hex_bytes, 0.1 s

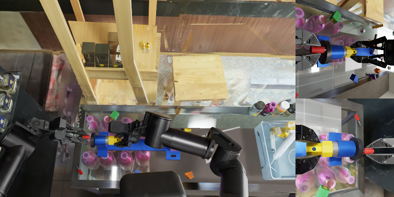R -117 1250 308, -50 86 -1, 1 1 100, 28. L -273 1227 317, 70 71 0, -1 0 -100, 17. Camera 1342, 2 92 39, 100 -2 0

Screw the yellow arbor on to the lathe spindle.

800800800800800800FFF802809804800800800FFF
